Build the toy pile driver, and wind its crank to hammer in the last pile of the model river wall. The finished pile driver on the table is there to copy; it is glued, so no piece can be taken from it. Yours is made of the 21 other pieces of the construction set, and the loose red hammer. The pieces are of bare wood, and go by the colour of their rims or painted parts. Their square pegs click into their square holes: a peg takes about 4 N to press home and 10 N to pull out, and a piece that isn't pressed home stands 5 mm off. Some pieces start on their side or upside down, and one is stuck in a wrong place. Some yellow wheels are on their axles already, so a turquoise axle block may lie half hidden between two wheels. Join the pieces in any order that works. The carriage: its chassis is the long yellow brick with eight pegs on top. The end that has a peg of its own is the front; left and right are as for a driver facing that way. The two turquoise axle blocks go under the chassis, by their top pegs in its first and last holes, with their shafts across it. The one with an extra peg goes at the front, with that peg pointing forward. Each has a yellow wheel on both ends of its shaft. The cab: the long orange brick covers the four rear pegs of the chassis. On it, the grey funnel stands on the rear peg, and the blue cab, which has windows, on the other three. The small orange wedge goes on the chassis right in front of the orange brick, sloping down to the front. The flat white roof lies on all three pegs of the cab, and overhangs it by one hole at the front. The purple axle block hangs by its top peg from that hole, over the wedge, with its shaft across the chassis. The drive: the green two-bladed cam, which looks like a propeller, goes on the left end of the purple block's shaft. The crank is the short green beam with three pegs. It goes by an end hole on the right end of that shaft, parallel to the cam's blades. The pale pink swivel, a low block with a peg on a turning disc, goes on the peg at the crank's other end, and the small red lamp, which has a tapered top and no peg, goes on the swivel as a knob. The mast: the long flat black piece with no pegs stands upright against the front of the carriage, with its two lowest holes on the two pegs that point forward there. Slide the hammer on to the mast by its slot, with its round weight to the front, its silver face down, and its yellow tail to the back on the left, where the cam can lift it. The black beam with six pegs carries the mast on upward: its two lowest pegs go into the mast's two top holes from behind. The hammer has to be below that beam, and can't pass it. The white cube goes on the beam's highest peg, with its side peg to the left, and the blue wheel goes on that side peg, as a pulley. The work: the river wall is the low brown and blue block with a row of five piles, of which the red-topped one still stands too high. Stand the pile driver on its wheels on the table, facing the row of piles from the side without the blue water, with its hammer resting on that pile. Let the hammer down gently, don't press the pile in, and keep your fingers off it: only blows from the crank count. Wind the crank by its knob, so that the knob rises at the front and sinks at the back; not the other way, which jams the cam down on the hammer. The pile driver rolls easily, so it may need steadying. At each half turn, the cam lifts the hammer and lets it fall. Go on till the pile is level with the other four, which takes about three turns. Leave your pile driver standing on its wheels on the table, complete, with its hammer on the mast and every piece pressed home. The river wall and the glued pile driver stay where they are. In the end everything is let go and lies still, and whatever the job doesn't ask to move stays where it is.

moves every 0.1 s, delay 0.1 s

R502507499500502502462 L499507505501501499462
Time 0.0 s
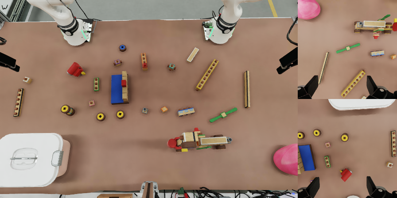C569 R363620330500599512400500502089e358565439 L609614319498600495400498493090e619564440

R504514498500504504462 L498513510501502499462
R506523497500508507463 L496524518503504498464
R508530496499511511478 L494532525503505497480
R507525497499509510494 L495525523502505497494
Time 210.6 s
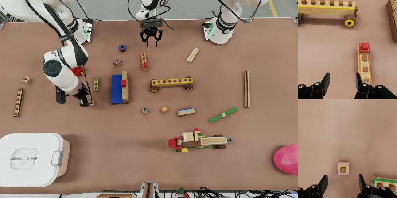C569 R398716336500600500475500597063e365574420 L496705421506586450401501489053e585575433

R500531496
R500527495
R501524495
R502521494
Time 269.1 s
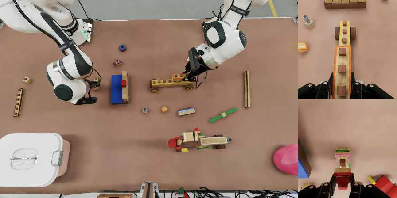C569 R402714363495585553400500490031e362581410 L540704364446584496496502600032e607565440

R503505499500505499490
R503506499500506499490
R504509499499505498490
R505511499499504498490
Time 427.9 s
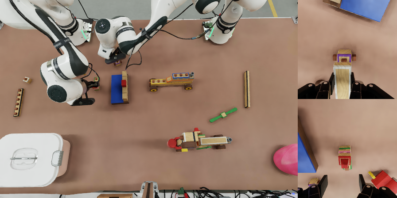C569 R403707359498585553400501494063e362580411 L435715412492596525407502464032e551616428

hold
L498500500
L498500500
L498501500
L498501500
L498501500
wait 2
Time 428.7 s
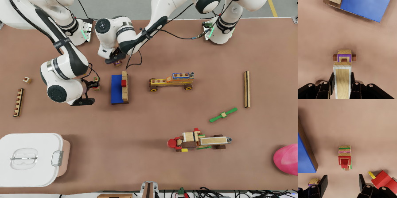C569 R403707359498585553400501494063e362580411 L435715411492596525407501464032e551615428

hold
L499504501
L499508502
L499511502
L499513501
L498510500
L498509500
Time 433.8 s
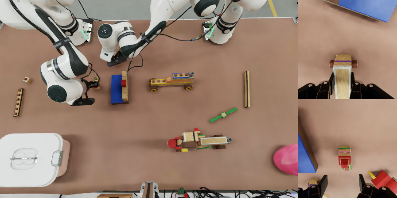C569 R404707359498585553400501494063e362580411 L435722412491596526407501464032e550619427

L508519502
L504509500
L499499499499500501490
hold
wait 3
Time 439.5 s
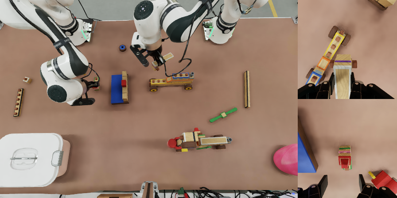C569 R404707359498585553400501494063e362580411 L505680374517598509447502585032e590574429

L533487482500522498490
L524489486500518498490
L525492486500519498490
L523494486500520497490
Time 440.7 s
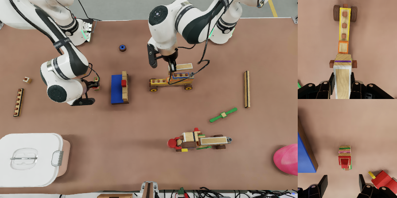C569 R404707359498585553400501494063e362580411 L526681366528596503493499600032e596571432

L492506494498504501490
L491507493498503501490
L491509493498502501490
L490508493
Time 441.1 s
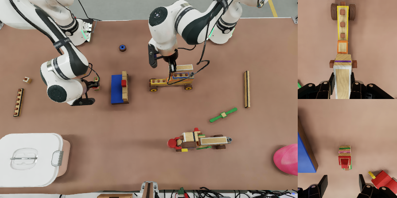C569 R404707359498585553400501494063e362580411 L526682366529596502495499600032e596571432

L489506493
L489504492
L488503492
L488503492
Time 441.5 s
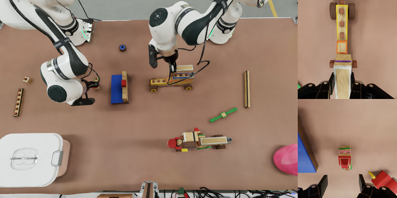C569 R404707359498585553400501494063e362580411 L527683366529596502496500600032e596571432

L489503493
L491502495
L493501495
L495500497
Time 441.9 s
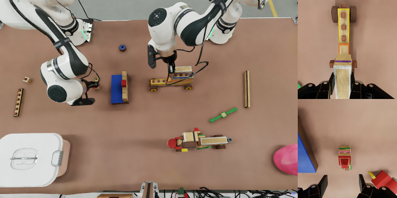C569 R404707359498585553400501494063e362580411 L524684365527596500497501600032e595571430

L497500498
hold
L502499501
L502498502
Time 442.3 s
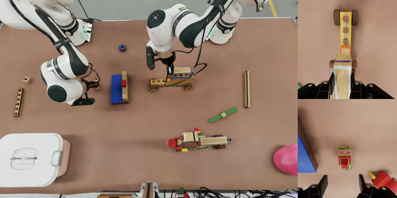C569 R404707359498585553400501494063e362580411 L523685364527596500496501600032e595572429

L503498502
L503498502
L502498502
L502498501
L501498501
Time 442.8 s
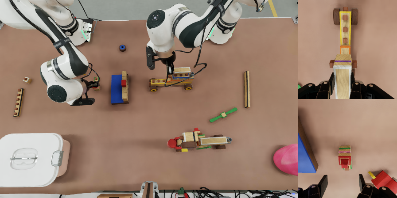C569 R404707359498585553400501494063e362580411 L523685364527596501496500600032e595572429

L501498501
L502502501
L502506501
L503509501
L503513502
L503517502
L501519501
L500520500
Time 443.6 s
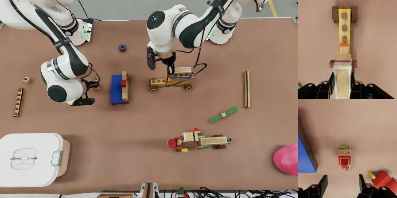C569 R404707359498585553400501494063e362580411 L525686365528596501496500600032e595572429

L499519499
L499516499
L499513498
L500511498
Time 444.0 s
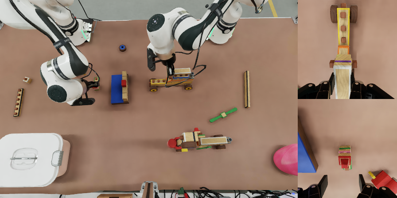C569 R404707359498585553400501494063e362580411 L525689365529596501496500600032e594573428

L500510498
L500510498
L501510498
L501510498
L501509498
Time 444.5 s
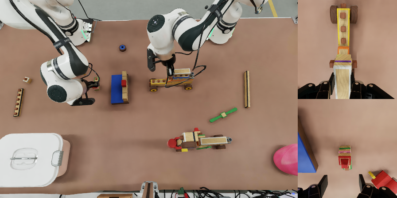C569 R404707359498585553400501494063e362580411 L525690365528596501496500600032e594573428

L501507498
L501506498
L501505498
L501504499
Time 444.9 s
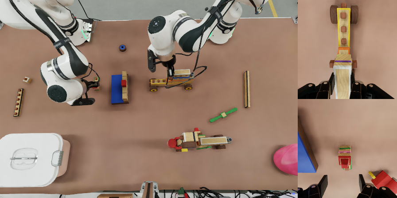C569 R404707359498585553400501494063e362580411 L525692365528596500496501600032e594573428

L500502500
hold
L499500500
hold
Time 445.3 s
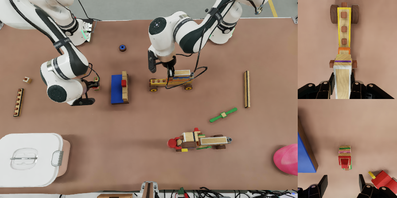C569 R404707359498585553400501494063e362580411 L525693365527596500496501600032e594573427

L500501500
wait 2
L500502500
L500503500
L500503500
L500503500
L500503500
L500503500
L499503501
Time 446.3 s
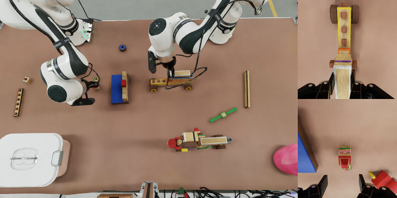C569 R404707359498585553400501494063e362580411 L525694364527596500497501600032e594574427

L499502501
hold
hold
hold
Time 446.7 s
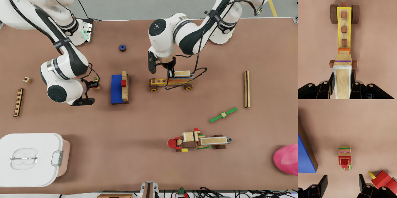C569 R404707359498585553400501494063e362580411 L525694364527596500497501600032e594574427

hold
L500499501
L500498501
L500498501500500500533
L500498501500500500533
L501498500500500500533
L501498500500500500523
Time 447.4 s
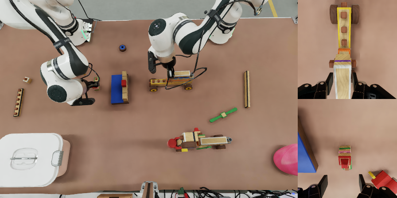C569 R404707359498585553400501494063e362580411 L525694365527596500497501600046e594574427

L501498500500500500511
L501498500
L501498500
L501498500
L501498500
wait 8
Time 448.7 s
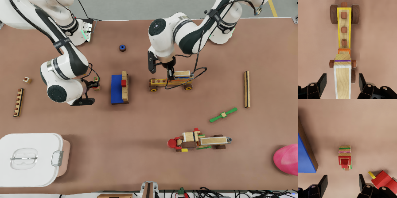C569 R404707359498585553400501494063e362580411 L525694364527596500496501600064e594574427

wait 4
L499494501
L497487501
L496480501
L493476501501500502500
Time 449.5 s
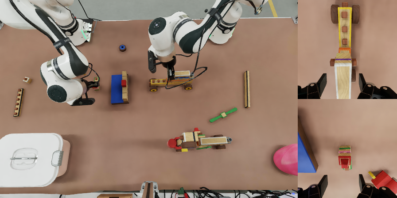C569 R404707359498585553400501494063e362580411 L525692364528596500496501600064e594573428

L497478502501501505460
L502482504502501508460
L511488505502502510460
L519492504502502512460
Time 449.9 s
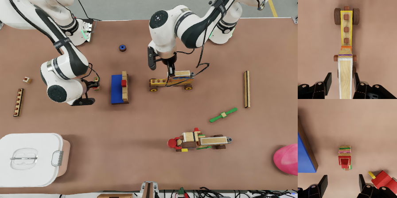C569 R404707359498585553400501494063e362580411 L525685364523597499497502600031e597570432

L525496505501502512470
L528497506501501512480
L528499507500501513494
L527500507500501513500
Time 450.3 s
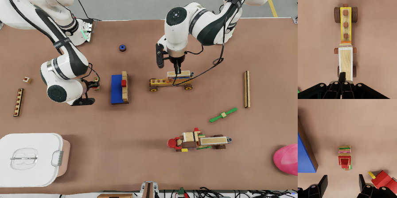C569 R404707359498585553400501494063e362580411 L531684364514599500498500600001e602567437

L521505506499501512500
L516508505499501511500
L508512504499501508500
L503514503500501505500
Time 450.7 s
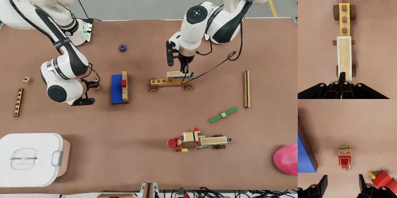C569 R404707359498585553400501494063e362580411 L538686365503600500499500600001e607564444

L499513502500500503500
L497510501
L496509499
L495511498
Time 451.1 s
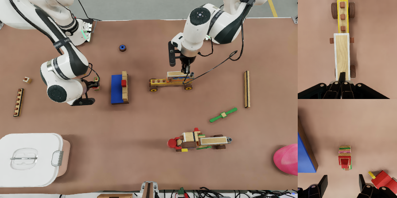C569 R404707359498585553400501494063e362580411 L539688366502600499500501600001e607564445

L495510498
L495512498
L495513497
L494512497
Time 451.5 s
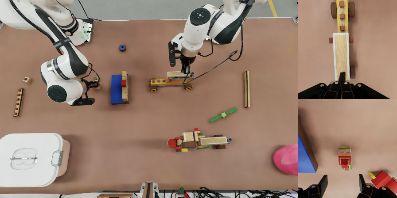C569 R404707359498585553400501494063e362580411 L539689366502600499500501600001e607564445

L494511497
L494510496
L494509496
L494509496
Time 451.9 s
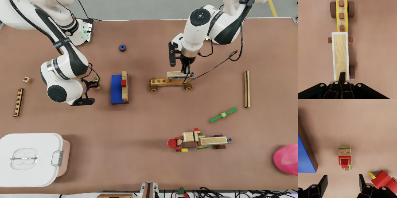C569 R404707359498585553400501494063e362580411 L539690366502600499500501600001e607564444

L494509496
L494508496
L496506497
L496502498
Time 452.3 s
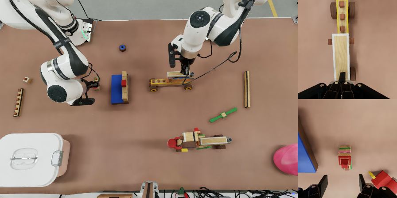C569 R404707359498585553400501494063e362580411 L538692365501600499499501600001e607564443

L497501499
L497501500
L497501500
L498501501
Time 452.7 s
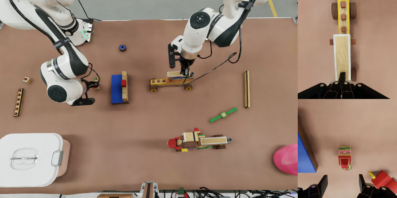C569 R404707359498585553400501494063e362580411 L538692365500600499499501600001e607565442

hold
hold
L502501501
L502501501
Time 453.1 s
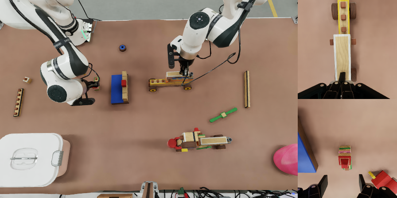C569 R404707359498585553400501494063e362580411 L537692365500600499499501600001e606565442

L502501501
L502501501
L504506504501501499500
L506511506502501499500
L507517509503501498500
L509523511504501498500
L510528514505501497500
L512532516505501497500
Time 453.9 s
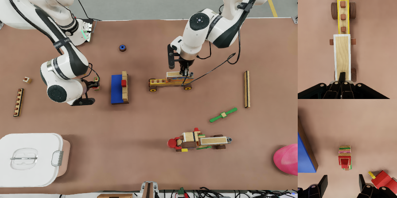C569 R404707359498585553400501494063e362580411 L537693365500600500499500600001e606565441

L511530516505501497500
L511530516505501497500
L505516508502501499500
L500502500499501500500
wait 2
L500502500
L500502500
L500502500
L500502500
L500502500
L501502500
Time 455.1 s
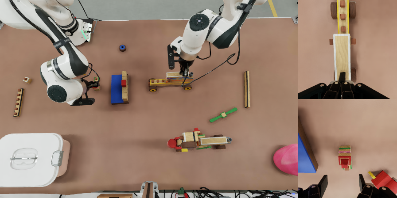C569 R404707359498585553400501494063e362580411 L537693365500600500499500600001e606565441

L502502501
L502502501
L502502501
L502502501
L502502501
R500500504497500500488 L502498501
R499501508495500499488 L502494501
R499502513491500499488 L502489501
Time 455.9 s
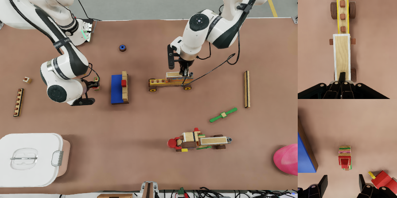C569 R404707359498585552400501494052e362579413 L537693365500600500500500600001e606565441

R498501518489499499500 L502484501
R498499522488499499500 L502476501
R498497524487499498500 L503468501
R498497524487499498500 L509461501500498500540
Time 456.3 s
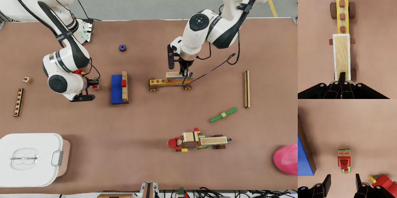C569 R403708362497590544400500492051e363575418 L537693365500600500500500600001e606565441

R497497524487500497500 L515455501499497500540
R497497524487500497500 L519459502499497500540
R496497524487500497500 L520467504499497500537
R496498523486499498500 L515481505499497501526
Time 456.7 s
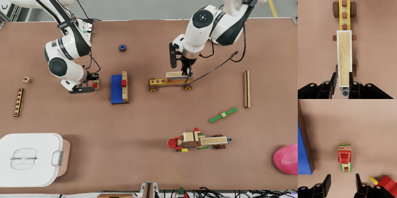C569 R403708367498595533400501491051e364569430 L540688364501600501499499600033e607564444

R496498523486499498500 L511494506499498501513
R497498522485499498500 L508495506
R497499521485499498500 L505492504
R497500519484499498500 L503488502
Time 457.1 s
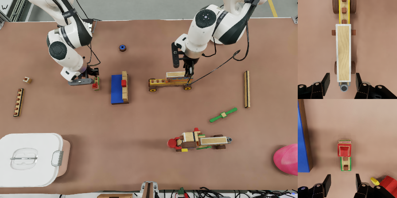C569 R402709373499598518401501489051e366564443 L542689365501600502498499600053e608564445

R498502517484499499500 L502485501
R499505514486499499500 L502485501
R500507510489499499500 L502487502
R501506507492500499500 L502491503
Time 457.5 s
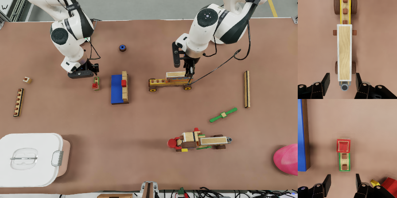C569 R401711377499600504401500487051e368563451 L542686364499600500497500600053e609563447

R502506504495501499500 L502496505
R504506502497501499500 L502500505
R505507501 L501502503
R506508501 L500502501
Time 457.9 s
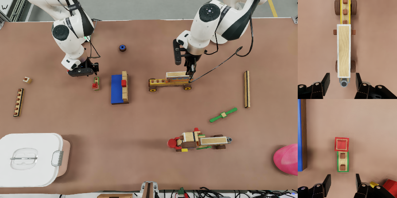C569 R400713377500600501401500487051e368563452 L543685365499600499497501600053e610563449

R506510501 L499502499
R506509501 L499501498
R505508500 L498501498
R505506499 L498501498
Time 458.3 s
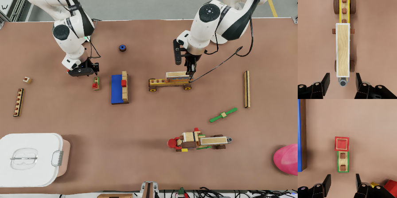C569 R400714378500600500401500487051e368563452 L543685366500600500497500600053e610563449

R505505499 L498501498
R505504498 L498501498
R505504498 L498501498
R504504499 L498501498
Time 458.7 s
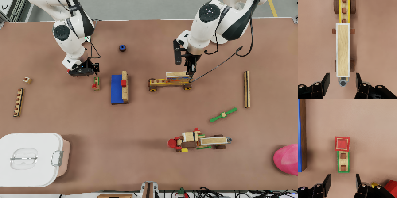C569 R401715378500600499401500488051e368563451 L543685366500600500497500600053e610563449

R503503499 L498501498
R501502498 L498501498
R501500498 L498501499
R501499498 L498502499
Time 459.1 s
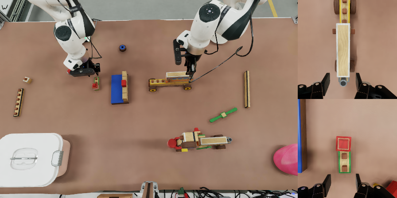C569 R401716378500600500401500488051e368563450 L543685366500600500497500600053e610563449

R501499498 L499502499
L499502499
hold
hold
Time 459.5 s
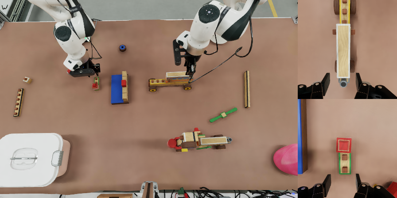C569 R402716377501600499401500488051e368563449 L543685365500600500497500600053e609563448

hold
hold
hold
R500504501501500500512
R500509501501501500512
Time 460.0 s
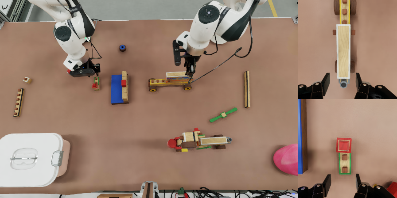C569 R402716378500600499401500488051e368563448 L543686365500600500497500600053e609563448

R500514500500501500512 L501504500500500500512
R500517499 L501508500499500500512
R501519499 L501515500499500500511
R502520499 L501522500
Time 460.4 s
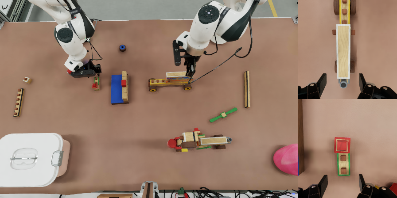C569 R401719378499600499401499488063e367564445 L543686365500600500497500600065e609563448

R501520499 L501527500
R501518498 L502529499
R500514498 L502523499
R500512497 L503520498
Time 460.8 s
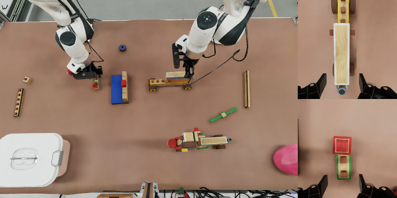C569 R401725378500600500401500488063e366566437 L542693366499600502497498600065e608564444

R501510498 L503516497
R501510498 L504514497497499498500
R501508499 L504513498497499498500
R502509499 L504512498497499499500
